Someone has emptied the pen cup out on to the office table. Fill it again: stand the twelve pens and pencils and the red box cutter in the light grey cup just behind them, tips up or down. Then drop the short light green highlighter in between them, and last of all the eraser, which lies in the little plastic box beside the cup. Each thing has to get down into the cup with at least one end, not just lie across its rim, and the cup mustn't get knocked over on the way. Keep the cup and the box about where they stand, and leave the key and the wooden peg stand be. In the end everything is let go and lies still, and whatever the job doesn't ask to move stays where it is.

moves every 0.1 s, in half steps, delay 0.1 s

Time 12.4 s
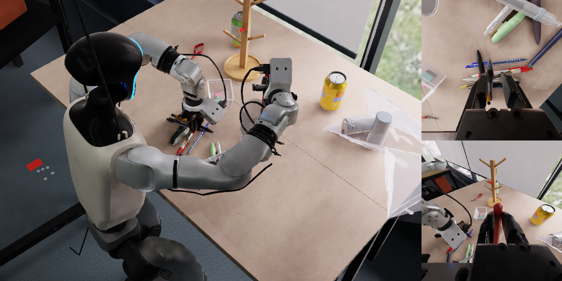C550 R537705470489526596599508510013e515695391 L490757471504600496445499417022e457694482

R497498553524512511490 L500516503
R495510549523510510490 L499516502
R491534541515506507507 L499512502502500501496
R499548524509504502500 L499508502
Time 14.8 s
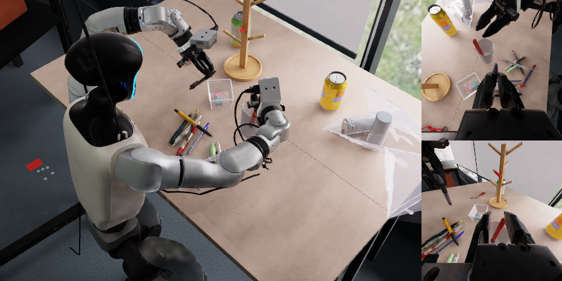C550 R533726479477518596597496524024e513709401 L502718486563570466453500412009e433685490

R469518468483466467500 L543426543477496457493
R468520470483466467500 L529448528485498471493
R466522472484464468500 L514470511492500484493
R468522473484464468500 L504484498495502494493
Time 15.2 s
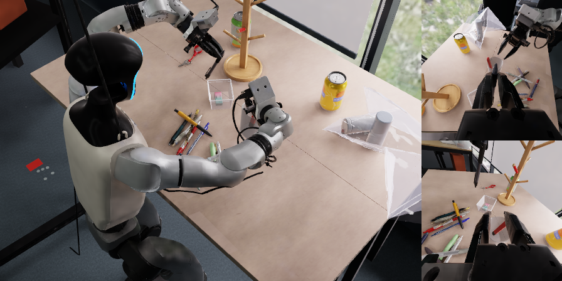C550 R528727474464531588588481543024e513706400 L508709493576554463456500410009e435687490

R472524471486466466500 L502490494
R473524469483466467500 L502490494
R470524470483466467500 L503490492
R470526470483466467500e501496496 L502494494
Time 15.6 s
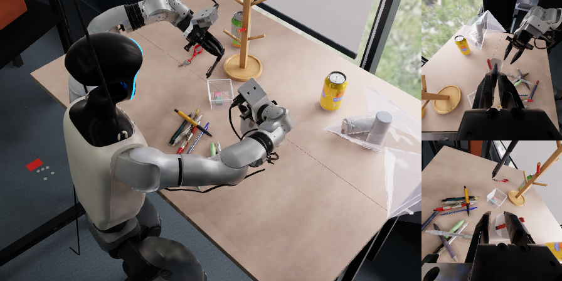C550 R523729470454544577573469561024e514704400 L508708493576552462455500410009e435687490

R473528469484466468500e502498494 L502496497
R474524472484466468500
R475524470484466468500
R473526469484466468500
